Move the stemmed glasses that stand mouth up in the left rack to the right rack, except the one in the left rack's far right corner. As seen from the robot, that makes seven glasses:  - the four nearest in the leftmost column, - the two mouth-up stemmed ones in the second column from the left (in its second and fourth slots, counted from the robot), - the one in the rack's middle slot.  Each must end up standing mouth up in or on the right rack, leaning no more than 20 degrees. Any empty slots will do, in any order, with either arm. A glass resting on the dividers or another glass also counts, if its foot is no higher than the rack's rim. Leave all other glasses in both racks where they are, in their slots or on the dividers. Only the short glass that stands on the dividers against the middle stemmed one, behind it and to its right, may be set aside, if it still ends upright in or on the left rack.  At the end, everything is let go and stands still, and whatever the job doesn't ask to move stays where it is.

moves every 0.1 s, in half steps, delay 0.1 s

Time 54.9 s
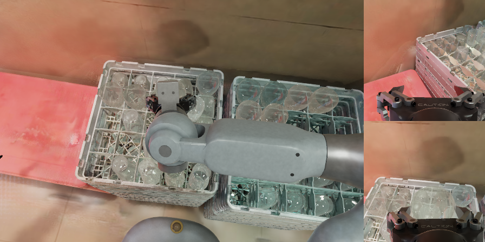C568 R494668335495570571600502506086e581599264 L354685303555559560577493437101e356658178

R640496496502484499490
R643496497501484498490
R643500497499482498490
R643498499500482500490
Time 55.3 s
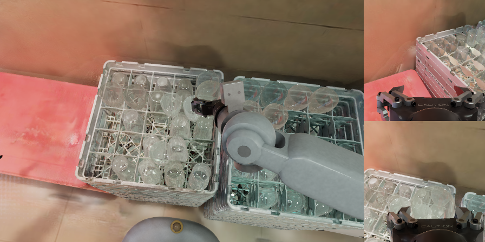C568 R522668334485571569598501521086e606605239 L354685303555559560577493437101e356658178

R648498500498486501490
R650498501498486499490e516454373
R653494505501486498490
R667492503501484498490e489432403
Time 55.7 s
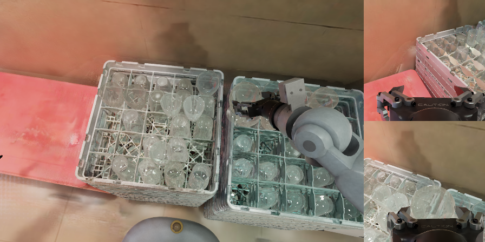C568 R547668333474572565594502535086e615607214 L354685303555559560577493437101e356658178

R682494503499488498490e495470424
R678492504499490496490
R664496506501492498490
R653500505502492499490
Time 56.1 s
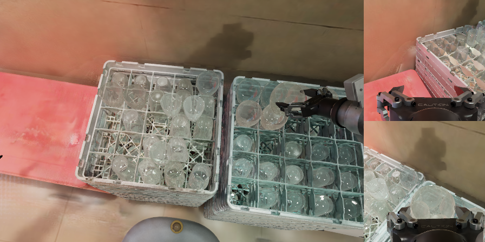C568 R578668333467573560588501547086e614601201 L354685303555559560577493437101e356658178

R632526498500494500490e495486504
R614552493499496498490e495484512
R568574489
R530580496
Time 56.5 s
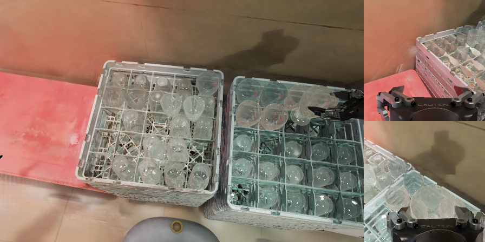C568 R601674332463572559585501553086e614601201 L354685303555559560577493437101e356658178

R504566505
R503552512
R505522511
R506504507
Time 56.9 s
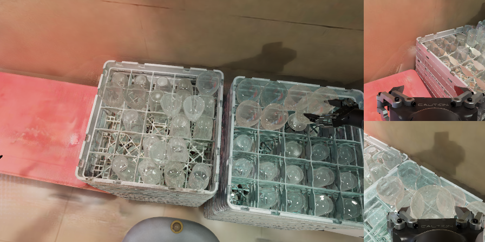C568 R603687333463573558585502552086e615603204 L354685303555559560577493437101e356658178

R505498505
R504498505
R503498503
R503498503
R502498501
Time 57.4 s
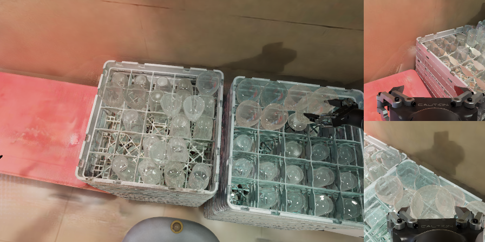C568 R603687333463573558585501552086e615603205 L354685303555559560577493437101e356658178

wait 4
R501514496
R500530492
R497544490
R498550492
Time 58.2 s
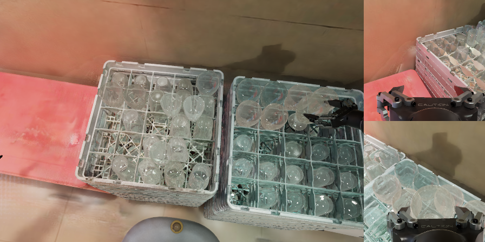C568 R604691333464572559585500552086e615604205 L354685303555559560577493437101e356658178

R500554494
R499554496
R501552498
R499552498
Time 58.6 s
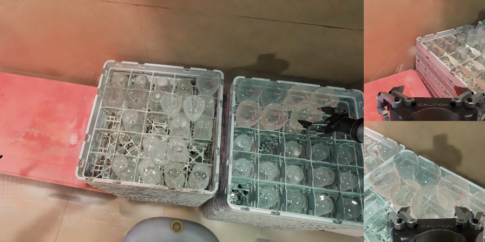C568 R603700332464573559585501552086e616606207 L354685303555559560577493437101e356658178

R500550500
R499548498
R502538501
R504530507
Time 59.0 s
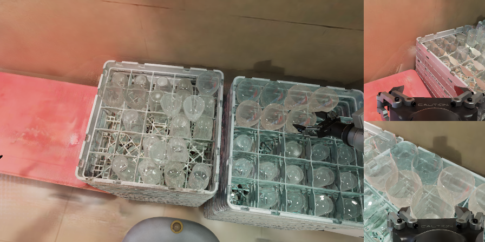C568 R603709332464573558585501552086e616608211 L354685303555559560577493437101e356658178

R502514506
R502506501
hold
hold
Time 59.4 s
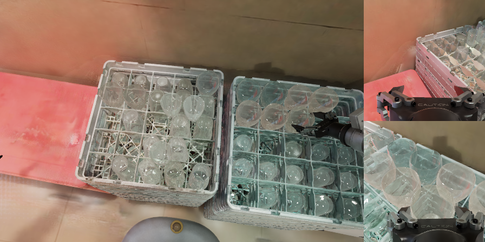C568 R604712333464573558585501552086e615608214 L354685303555559560577493437101e356658178

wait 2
R498500501500498500515
R500500500500500500515
R499500498500500500512
R501500496
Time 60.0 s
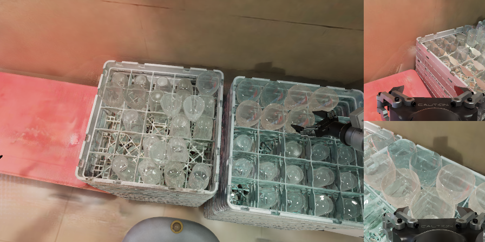C568 R603711334464572559585500552098e615608214 L354685303555559560577493437101e356658178

R499468496
R497438497
R454424507
R414426512
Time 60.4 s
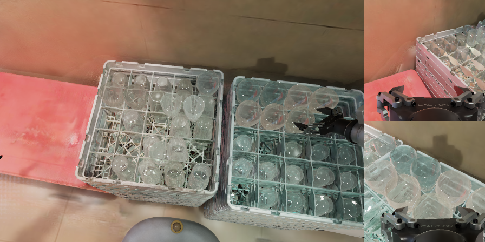C568 R603703334464573559586500552100e615606211 L354685303555559560577493437101e356658178

R371454514498494501500
R354480518498494501500
R346500514498494499500e486482547
R347508510496494499500e481482559
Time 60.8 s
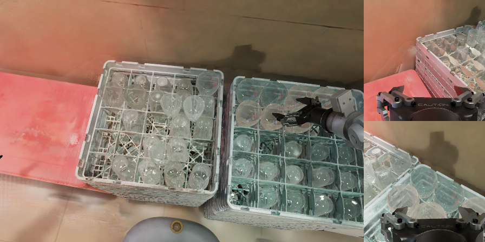C568 R578694338464573558585500552100e613600214 L354685303555559560577493437101e356658178

R345506510496492499500
R349506511495492497500
R351506511496492499500
R351506511498492499500
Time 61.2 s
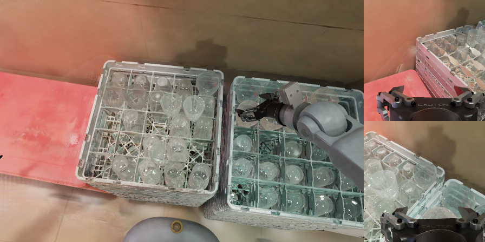C568 R548695342463574555584501555100e606595229 L354685303555559560577493437101e356658178

R354506512497494497500
R352504513497494497500
R352504515498492499500
R355504516498494499500
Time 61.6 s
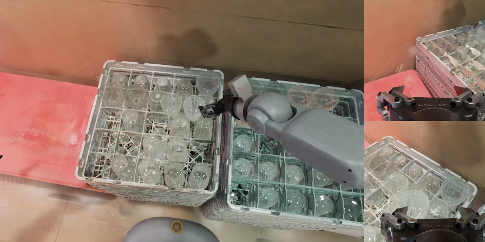C568 R517695345462576553582501558100e593590248 L354685303555559560577493437101e356658178

R358502521498496499500
R357500522498494499500
R359502523e409516574
R359502523499496498500e407524568
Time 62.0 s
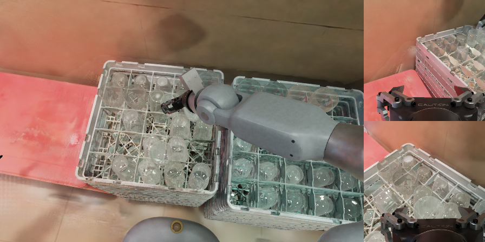C568 R487695349461577550580501560100e574590265 L354685303555559560577493437101e356658178

R367516523
R378528530
R415550530
R444560530500500500500e458576541
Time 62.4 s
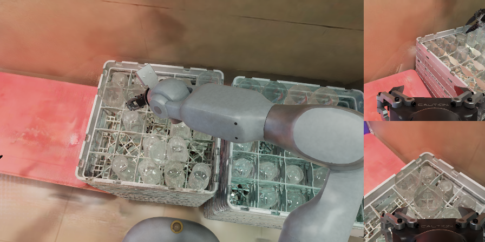C568 R461700354460578548578501562100e556596277 L354685303555559560577493437101e356658178

R478556525e487574529
R486546516
R494524508
R499508504
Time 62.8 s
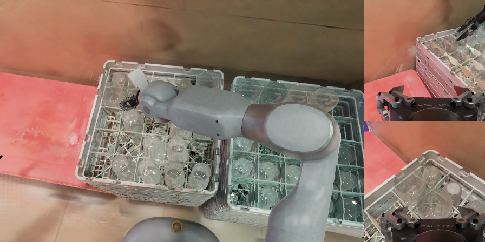C568 R455709358461578548579501562100e551607283 L354685303555559560577493437101e356658178

hold
hold
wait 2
R495518512
R491536526
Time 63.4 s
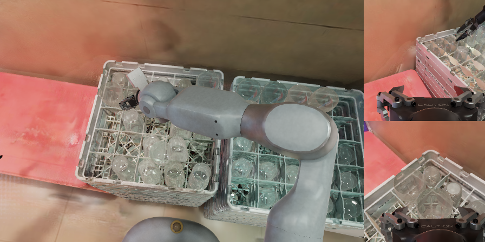C568 R455710359460578549579501562100e550609283 L354685303555559560577493437101e356658178

R491548526
R494548523e493560512
R497538511e505558509
R499530504
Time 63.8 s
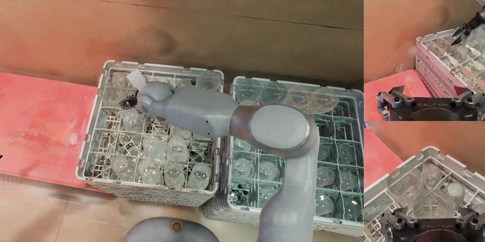C568 R453719363461578548578501562100e547616286 L354685303555559560577493437101e356658178

R501512504500500500473
R501502502500500500473
R500498500500500500480e508516500
R499498498500500500486e510520499
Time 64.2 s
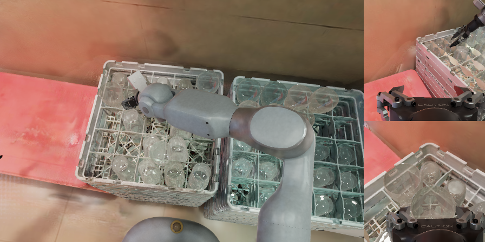C568 R453721363461578549578501562088e547620286 L354685303555559560577493437101e356658178

R499484502498500501486
R500468506500500500486
R500454508
R500448506
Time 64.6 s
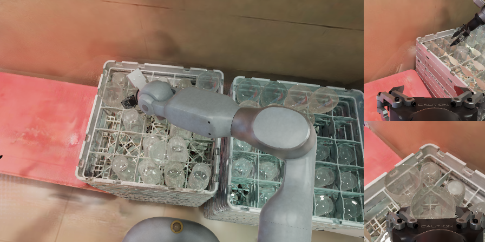C568 R453719363461579548578501562088e548620286 L354685303555559560577493437101e356658178

R502448506
R501448504
R499446504
R499446504
